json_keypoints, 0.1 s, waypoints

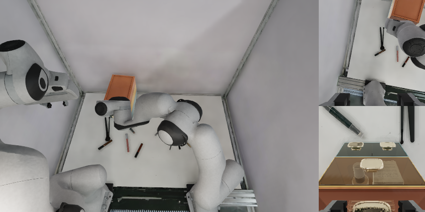R 504 231 185, 60 -6 -80, 10 100 0, 54. L 249 367 574, 0 0 -100, 17 -98 0, 51. Camera -165 -30 1181, 56 -2 -83, 0 -100 2
{"right": {"points": [432.7, 237.6, 280.7, 500.6, 193.6, 184.6, 507.8, 267.6, 184.6]}, "left": {"points": [249.4, 366.9, 693.7, 255.2, 331.8, 573.8, 242.9, 401.4, 573.7]}}

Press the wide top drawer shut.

{"right": {"points": [422.6, 236.7, 283.7, 490.2, 192.0, 187.3, 497.9, 267.7, 187.7]}, "left": {"points": [249.4, 366.9, 693.4, 255.7, 331.5, 573.4, 243.3, 402.0, 573.4]}}
